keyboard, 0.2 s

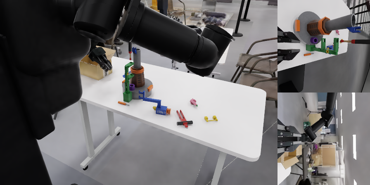R -31 232 983, -86 -1 51, 51 2 86, 12. L -170 476 1039, 63 62 -47, -54 -9 -84, 17. Camera 631, 0 52 85, 100 1 0

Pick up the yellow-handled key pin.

R> f3 s1 x12 L> d11 f12 s10 x1
